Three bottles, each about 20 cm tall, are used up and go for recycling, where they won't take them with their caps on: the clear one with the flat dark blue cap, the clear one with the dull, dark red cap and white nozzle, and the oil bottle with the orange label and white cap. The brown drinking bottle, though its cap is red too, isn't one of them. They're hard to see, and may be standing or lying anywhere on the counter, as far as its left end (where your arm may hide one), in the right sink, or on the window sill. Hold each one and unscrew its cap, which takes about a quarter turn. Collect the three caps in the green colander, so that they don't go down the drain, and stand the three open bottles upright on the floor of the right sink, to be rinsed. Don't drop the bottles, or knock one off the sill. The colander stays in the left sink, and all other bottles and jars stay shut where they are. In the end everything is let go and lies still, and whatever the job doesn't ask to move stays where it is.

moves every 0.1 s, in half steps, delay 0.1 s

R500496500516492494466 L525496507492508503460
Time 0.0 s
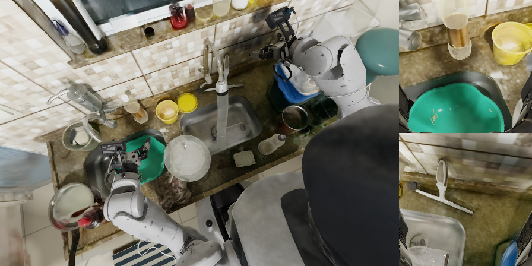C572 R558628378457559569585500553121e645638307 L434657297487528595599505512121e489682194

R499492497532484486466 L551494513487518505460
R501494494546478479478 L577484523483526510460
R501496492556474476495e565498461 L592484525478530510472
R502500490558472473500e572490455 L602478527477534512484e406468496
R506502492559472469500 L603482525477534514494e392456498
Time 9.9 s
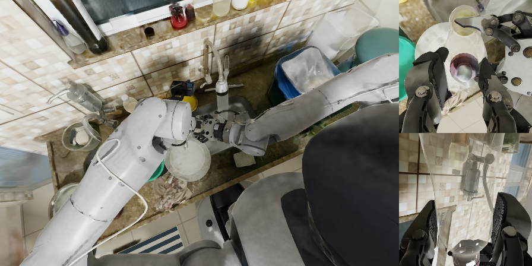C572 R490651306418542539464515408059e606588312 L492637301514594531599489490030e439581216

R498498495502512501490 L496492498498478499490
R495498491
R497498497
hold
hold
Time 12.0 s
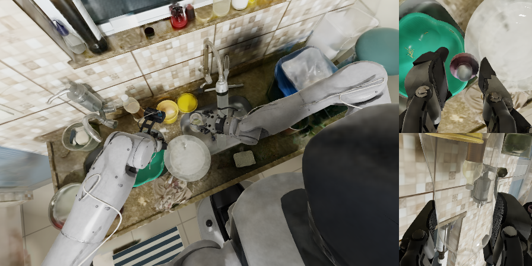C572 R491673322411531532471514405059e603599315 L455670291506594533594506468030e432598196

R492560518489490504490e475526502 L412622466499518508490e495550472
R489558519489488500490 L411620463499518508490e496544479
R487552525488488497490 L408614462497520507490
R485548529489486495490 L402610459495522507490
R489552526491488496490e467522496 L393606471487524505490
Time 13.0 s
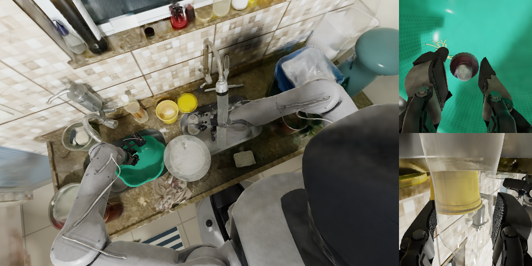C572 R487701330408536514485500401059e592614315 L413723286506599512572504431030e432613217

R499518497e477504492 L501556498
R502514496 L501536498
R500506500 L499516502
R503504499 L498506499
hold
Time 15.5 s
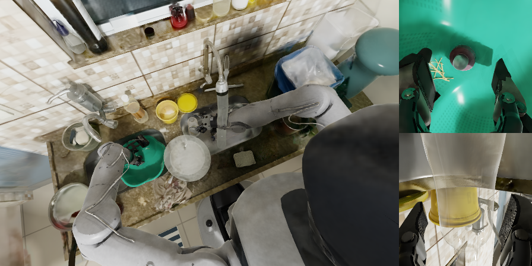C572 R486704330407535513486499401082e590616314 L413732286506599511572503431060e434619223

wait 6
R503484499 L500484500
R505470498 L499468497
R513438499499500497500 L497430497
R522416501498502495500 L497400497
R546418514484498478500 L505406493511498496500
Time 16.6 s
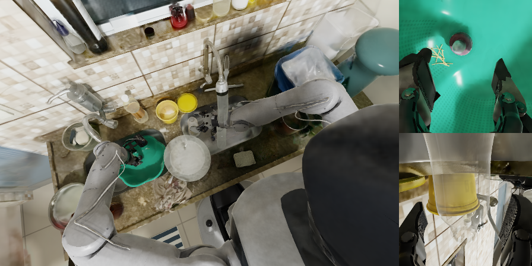C572 R489694329408537513486498401083e594608314 L413719284505599510573503431060e432614216

R570438520468492458500 L518428484521498492500
R587454536472484453500e539406480 L545454478522496494500
R595472537478476455500e524442484 L568466488522492499500
R616506540497470462514 L604456506517496501500
R627528534512462473514 L619440517510498502500
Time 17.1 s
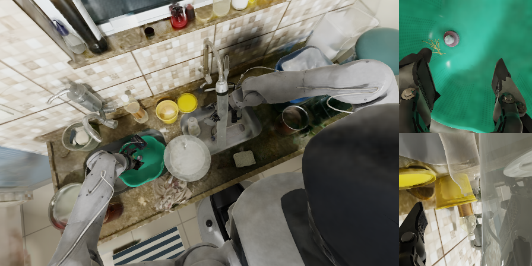C572 R511687333431570485501481402088e602589312 L425707281505596527577513437060e430608198

R616560509532472477509 L618410530506502496500
R593572497552484486500 L605392530502504495500e500494496
R562576464552492481500 L585380535501506494500e499492506
R541576457552502475500e409466463 L582378532500508489500
R518570449546500465500e360474445 L571372531500508489500
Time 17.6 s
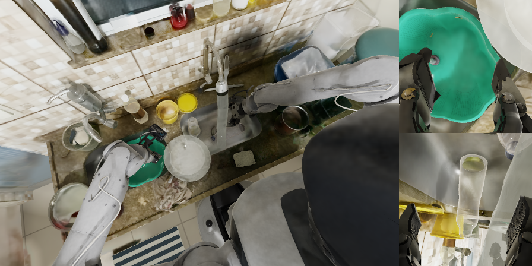C572 R531704334446583513511522403096e599584308 L451681287512596526576508436060e431605196

R513568449540498454500 L569368532500508491500
R498550460526498446500 L565368531500508491500
R488538458510500441500 L562368529500506489500
R480516476500496441500 L554380526500506489500
R483510479489494441500e448548484 L551390524501506492500
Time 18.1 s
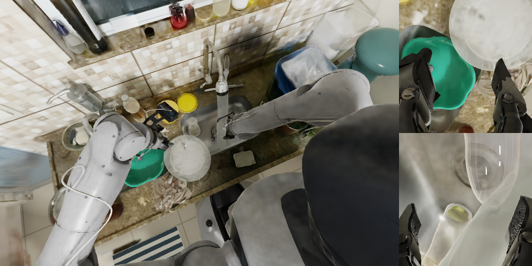C572 R533716324493596528526528408096e573586296 L469649293524594522572498431060e432596204

R486504492488494447500e467562505 L542406518501504494500
R489508486483496453500 L538416517501504494500
R495508487484496462500 L529436515
R496506489489496471500 L523448512502502496500
R500506496494500484500e499544513 L510472507
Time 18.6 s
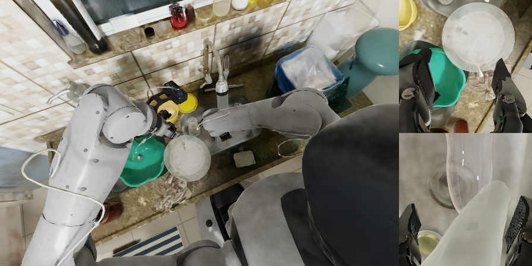C572 R533716322532593516537503407096e564599295 L478630296530593520570493429060e435589211

R495506498e508524517 L502490505
R499504497 Le503490499
Le503490499
hold
hold
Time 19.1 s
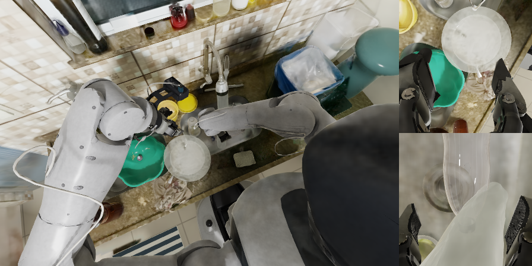C572 R532717321533593515537502407096e564603296 L478629296530593521570493429060e435587211

hold
hold
hold
hold
hold
R506526501
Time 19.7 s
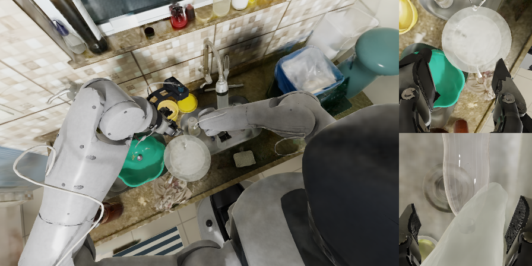C572 R532717321534593515537502407096e564605296 L478629296530593521570493429060e435587211

R514554504
R520566504
R520564504501502498500e513562521
R518552504e517554521
R515544496
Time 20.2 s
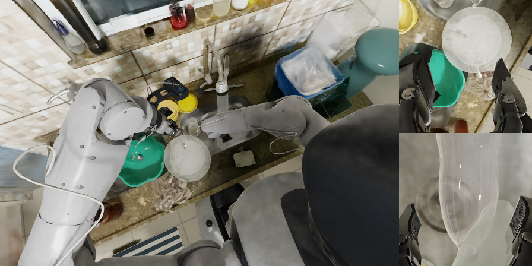C572 R536730323534592516537503407096e565613298 L478629296530593521570493429060e435587211

R508528501498500499486
R505516502500500500486
R504508502500500500460
R502506501500500500460
R502504501500500500460
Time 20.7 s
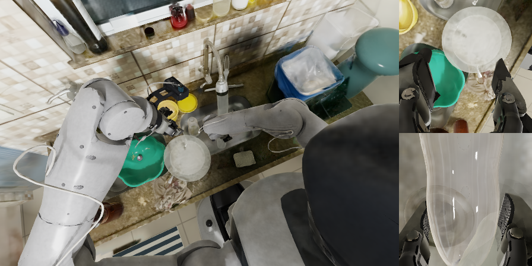C572 R537734323534593516536502407067e566618299 L478629296530593521570493429060e435587211

R501502503500500500460
R501502503500500500460
R502502501500500500460
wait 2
R502484501
R502470501
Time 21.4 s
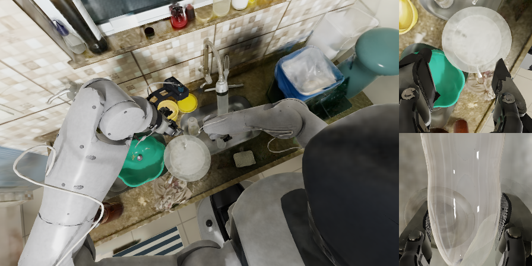C572 R538734323534593516536502407067e567614300 L478629296530593521570493429060e435587211

R493430497502500505490
R486398492504500511490
R462374483505498528490
R444364473507496544490
R429364473499496552490
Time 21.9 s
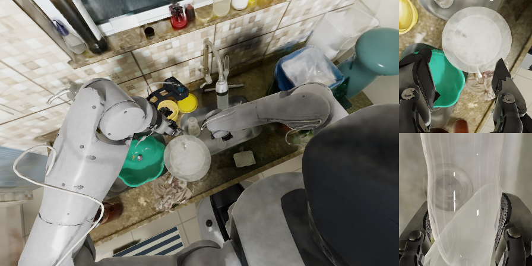C572 R531710319516597518536512407067e574595301 L478629296530593521570493429060e435587211

R419370476492498558490
R407378479487500560490
R402386475483498560490
R396390472483498560490e557464499
R398394469481500559490e545474498
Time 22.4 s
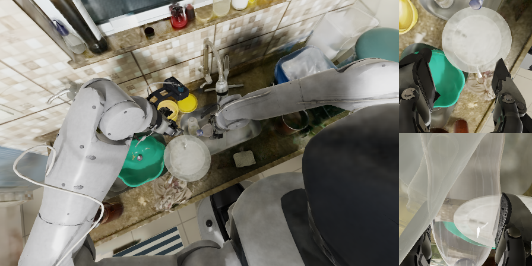C572 R507681311463593505529517406067e592577302 L478629296530593521570493429060e435587211

R406402470482498556490
R414410473482498551490
R431428479486500542490
R444442484490500533490e504502502
R470470489495500517490e495496496
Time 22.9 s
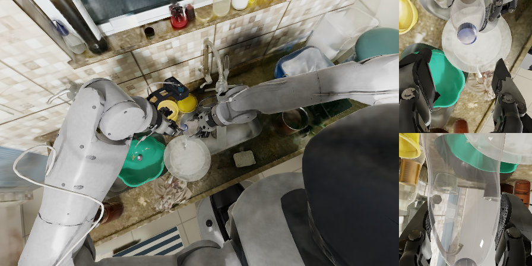C572 R486660305428569493523515404067e599576304 L478629296530593521570493429060e435587211

R493492497
hold
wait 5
L507524503
L512548507498500504500
L514556504
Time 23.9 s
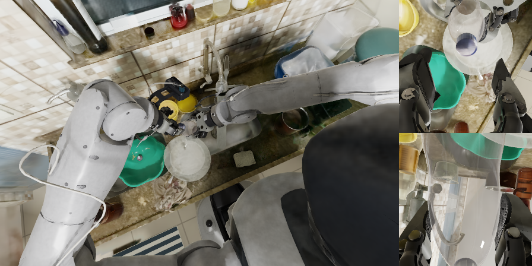C572 R486659305427568493523515404067e599576303 L479633297529593522570494429060e435587212

L515548505
Re490488489 L510534502498500499485e504490502
Re489486486 L506524501498500499485e506484501
L500510500499500502460
L501506498499500502460
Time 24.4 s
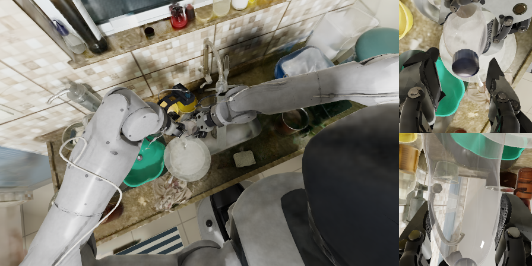C572 R486659305427568494523516404067e598574302 L481640298529593520570494429034e436587213

R500500500500504500490 L501502498496486498467
R500500500502508501490 L500500500492472494473
R497498501503512503490 L500500500487458490473
R497498501505516504490 L498500499483446488473e506484496
R500498500507518505490e491484485 L498500499481444488490e506484496
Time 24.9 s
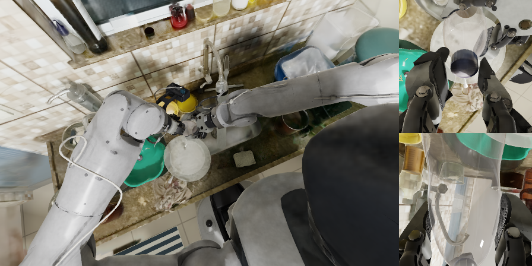C572 R485659305425567501514518403067e597573301 L482640298529593521587482455029e436586213

R500498500507518505490 L498500499481444488490
R500500500507516503490 L498502499481442488490
R500500500505516502490 L498500499481440488490
R501500498505518504490 L498500499481442488490
R500500500507518505490 L498502499481442488490
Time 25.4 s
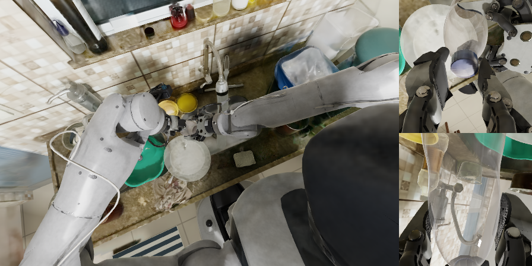C572 R485659306424563517497523403067e596571299 L483640299530593521594467511029e437584212

R501500498505514502490 L495496498483450488490
R499500497504512502490 L491488496486460492490
R500498500502508501490 L492490499493478495490
L496496500
hold
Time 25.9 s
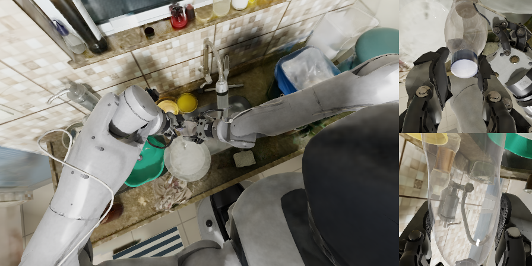C572 R485659306425561525489526404067e594571298 L483638298531593520584464540029e437583211

hold
hold
R503508503 L494484499
R504516506502500501490 L489470495
R526534525501502503490 L467464486500500504490
R544546539500506504490 L449468476499502508490
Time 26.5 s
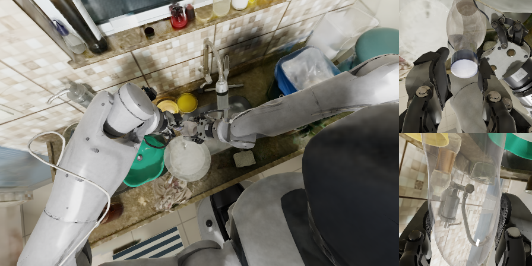C572 R487661307424560526489527404067e595573300 L480634297529594519585465540029e437583209

R567556562495516511490 L430526471500502515490
R574558571493520516490 L418584468497504521490e490516463
R573562573490520518490 L422618464493506521490e487526470
R563558571488520517490 L427622468493506521490
R557556571488520517490 L434626467492506518490
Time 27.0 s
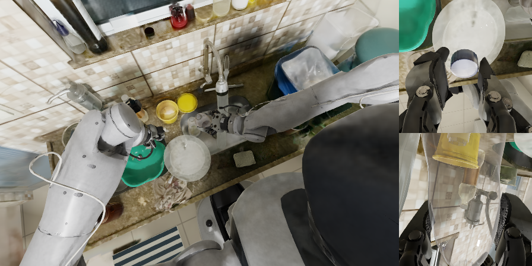C572 R503675323421551534472518406067e605584309 L459652290512598518591482537029e435587202

R552552571490518518490 L436630466493504516490
R549554567490518518490 L438630466493504516490
R549554567491518516490 L438632466493506516490
R544558559492514514490 L439632469493506516490e489546506
R541558555492514514490 L439634469492504514490e490548513
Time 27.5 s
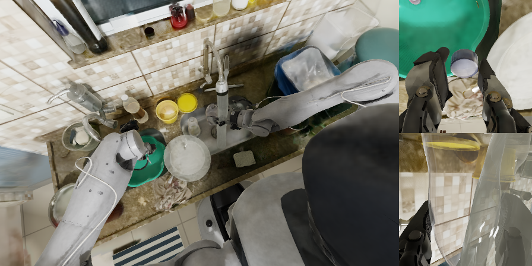C572 R514687339419541541457506410067e613600316 L441685284495599514595500533029e432596203

R532566542493510510490 L443634475492504509490
R524572530497508507490 L443634480490504507490
R513574515 L451634487491504505490
R505574502e472550503 L460632491490502502490
R499556497e473536501 L478608495494502499490e504556545
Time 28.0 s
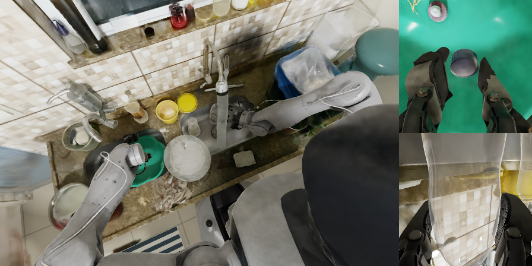C572 R519704345419537545451500413066e614613318 L427717282489599510595507529029e431606211

R499540497 L488582497e505554528
R500524500 L498554499
R500516500 L502536501
R500508500 L504518502
L504506500
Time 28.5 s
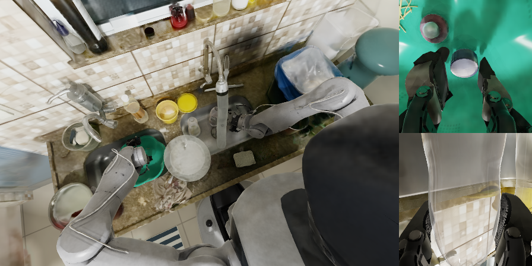C572 R519710345419537545451500413066e611618318 L425730282489599509595508529029e432614218

L504502502
L504500502
L504500500
L504500500
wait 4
R500504500 L502500501500500500533
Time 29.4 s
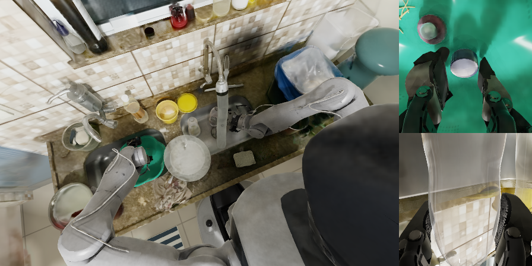C572 R519710345419537545452500412066e611619318 L425730282490599509596507529029e432614218

R500506500 L500500500500500500533
R500508500 L500500500500500500527
R500510500 L500500500500500500508
R500500500
R500500500500500500490
